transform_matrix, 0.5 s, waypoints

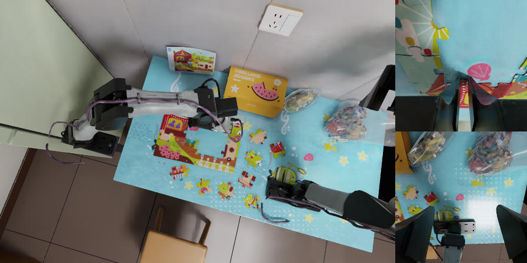R 272 -446 301, 45 -1 -89, -1 -100 0, 86. L 172 29 13, -1 0 -100, -100 -4 1, 10. Camera -10 -35 832, 18 5 -98, 26 -97 0
right matrix: 0.895 -0.008 0.446 0.272 -0.007 -1.000 -0.005 -0.446 0.446 0.002 -0.895 0.301; gripper: 0.086
left matrix: 0.041 -0.999 -0.007 0.172 -0.999 -0.041 -0.001 0.029 0.000 0.007 -1.000 0.013; gripper: 0.010

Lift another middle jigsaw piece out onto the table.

right matrix: 0.895 -0.009 0.445 0.272 -0.008 -1.000 -0.005 -0.446 0.445 0.001 -0.895 0.301; gripper: 0.087
left matrix: 0.047 -0.998 0.038 0.178 -0.995 -0.051 -0.089 0.022 0.091 -0.033 -0.995 0.051; gripper: 0.005
